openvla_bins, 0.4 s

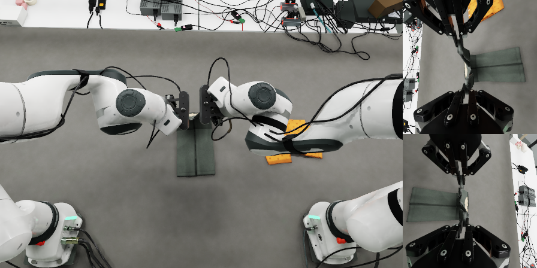R 33 -92 922, -34 1 94, -3 -100 0, 12. L -97 -73 927, 22 2 98, 0 100 -2, 12. Camera 1023, 3 -39 -92

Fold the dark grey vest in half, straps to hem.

129 160 130 136 128 128 0 129 160 130 136 128 128 0
